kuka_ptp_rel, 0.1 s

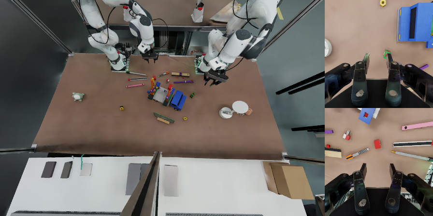R joints 15 -22 50 -134 19 119 51, 164 -90 277, -3 1 -100, 5 -100 -1, 50. L joints -64 -32 39 -134 22 119 -12, 452 368 365, 19 -8 -98, -42 -91 0, 32. Camera 877 25 1053, -31 0 -95, -2 100 0

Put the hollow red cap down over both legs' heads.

R: PTP_REL {A1 -0.31, A2 1.24, A3 0.88, A4 -0.80, A5 -0.97, A6 1.79, A7 0.18}
R: GRIP(49.5)
